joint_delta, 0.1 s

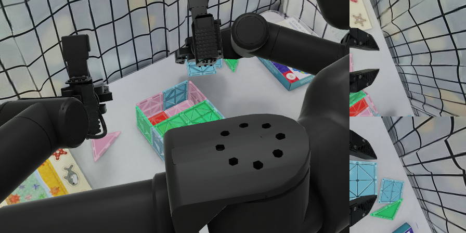R joints -34 -15 39 -82 -80 26 -80, 570 -156 77, 53 -31 -79, -47 -88 4, 74. L joints -79 61 -103 -111 90 15 27, 542 168 160, 69 -32 -64, -42 -91 0, 40. Camera -108 381 872, 53 -36 -77, -56 -83 0

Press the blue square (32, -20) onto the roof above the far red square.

R485504506446460560457490 L500500500500500500500499
